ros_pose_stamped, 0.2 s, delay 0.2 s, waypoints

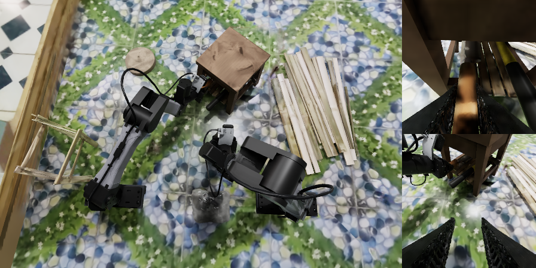R 260 -91 218, 76 -3 -65, -3 -100 1, 49. L 538 0 127, 66 -58 -48, -65 -76 3, 32. Camera 81 -17 1005, 22 3 -97, 4 -100 -2
right_pose: {position: {x: 0.2605, y: -0.0909, z: 0.2176}, orientation: {x: 0.908, y: -0.011, z: 0.419, w: 0.012}}
right_gripper: {position: 0.0494}
left_pose: {position: {x: 0.5378, y: 0.0004, z: 0.1267}, orientation: {x: 0.809, y: -0.289, z: 0.476, w: 0.187}}
left_gripper: {position: 0.0319}

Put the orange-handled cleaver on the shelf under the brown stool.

right_pose: {position: {x: 0.2605, y: -0.0911, z: 0.2173}, orientation: {x: 0.909, y: -0.011, z: 0.417, w: 0.013}}
right_gripper: {position: 0.0500}
left_pose: {position: {x: 0.5429, y: 0.0003, z: 0.1175}, orientation: {x: 0.819, y: -0.282, z: 0.466, w: 0.181}}
left_gripper: {position: 0.0000}
